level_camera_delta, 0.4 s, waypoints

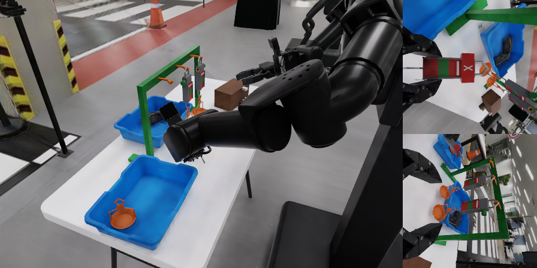R 164 502 1151, -94 27 -20, -15 18 97, 82. L -20 576 760, 8 64 76, 86 -44 27, 44. Camera 721, 0 57 83, 100 0 0

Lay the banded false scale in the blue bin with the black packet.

R508496524521513495499 L454503454474499511486
